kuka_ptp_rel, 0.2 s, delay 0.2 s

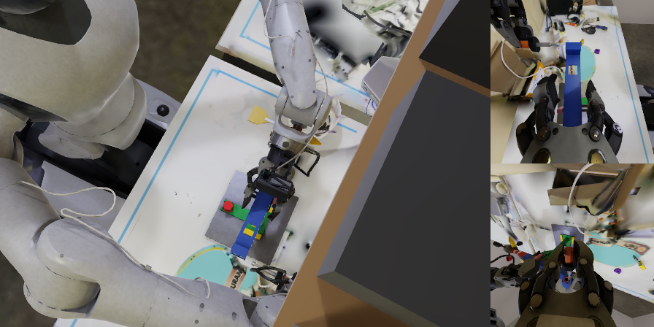R joints 26 -72 -58 -45 76 1 62, 590 -189 246, 11 42 -90, -1 -91 -42, 15. L joints 9 -62 -1 -79 23 -36 -14, 454 -79 255, 2 -87 -50, -100 -3 0, 52. Camera 508 -254 1199, -13 26 -96, 90 44 0

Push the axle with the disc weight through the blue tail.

R: PTP_REL {A1 0.99, A2 0.82, A3 0.04, A4 -3.08, A5 -0.57, A6 -0.28, A7 -2.11}
R: GRIP(0.0)
L: GRIP(52.5)
